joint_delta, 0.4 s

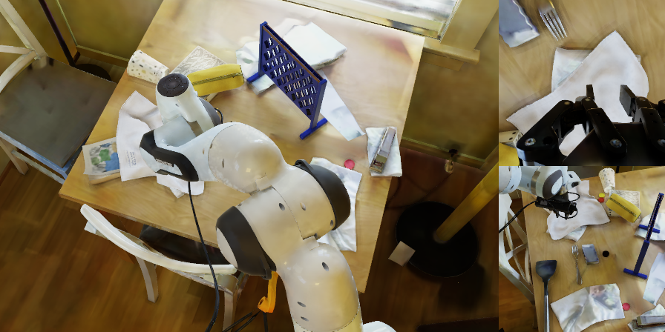R joints 26 31 3 -104 -4 137 -10, 574 320 125, 3 0 -100, -68 73 -2, 34. Camera -84 164 1367, 45 0 -89, 0 -100 0

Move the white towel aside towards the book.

R561668495776512372641501
